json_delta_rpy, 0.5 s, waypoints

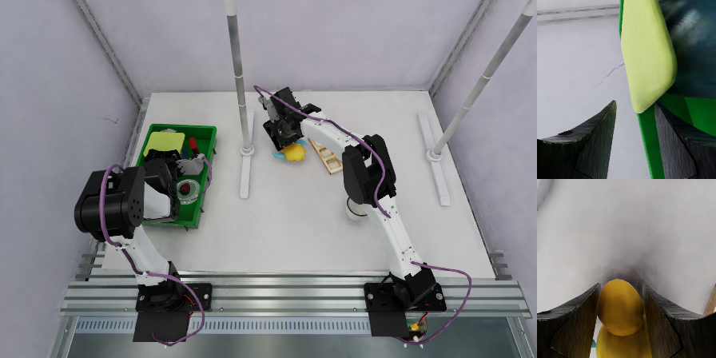R 499 7 25, 45 30 -84, 58 -82 2, 42. L 415 409 84, 94 24 -24, -21 -13 -97, 38. Camera -118 20 847, 50 3 -87, 0 -100 -4

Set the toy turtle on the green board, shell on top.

{"right": {"position": {"x": 0.9, "y": -0.4, "z": 16.8}, "rotation": {"roll": 0.3, "pitch": -0.2, "yaw": 0.2}, "grip": 0.00}, "left": {"position": {"x": -35.7, "y": -15.3, "z": 47.2}, "rotation": {"roll": -3.4, "pitch": -4.3, "yaw": -1.5}}}
